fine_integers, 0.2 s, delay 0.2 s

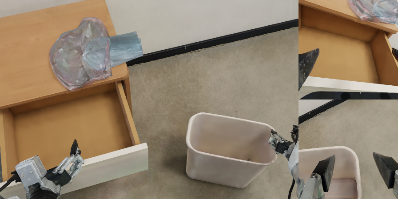R 387 -437 262, 69 -34 -64, -52 -85 -11, 59. L 479 160 425, 88 -24 -41, -9 -93 36, 100. Camera 110 69 1135, 50 -18 -85, -34 -94 0
38747,-43743,26189,26091,-8009,12659,5867,47872,16023,42463,23655,1668,14507,10002

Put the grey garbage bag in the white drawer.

38749,-43752,26196,26091,-8022,12657,5976,57677,8472,46050,26902,-1347,12922,10140
